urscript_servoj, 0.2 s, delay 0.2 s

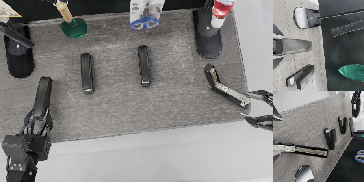R joints -10 -66 54 -75 -42 -23 36, 375 -332 87, 42 72 -56, 87 -50 1, 55. L joints 10 44 -34 -98 38 -3 20, 423 231 73, 88 -19 -43, -22 -98 -1, 29. Camera 291 -15 942, 19 -2 -98, -13 -99 0
servoj([-0.1779, -1.1440, 0.9407, -1.3081, -0.7320, -0.4074, 0.6316]) # right
rq_move(123) # right
servoj([0.1693, 0.7613, -0.5948, -1.7090, 0.6603, -0.0457, 0.3487]) # left
rq_move(186) # left

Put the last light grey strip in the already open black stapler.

servoj([-0.1281, -1.0298, 0.9091, -1.0278, -0.8190, -0.5896, 0.7243]) # right
rq_move(120) # right
servoj([0.1597, 0.6711, -0.5706, -1.5993, 0.6553, -0.1021, 0.4073]) # left
rq_move(255) # left
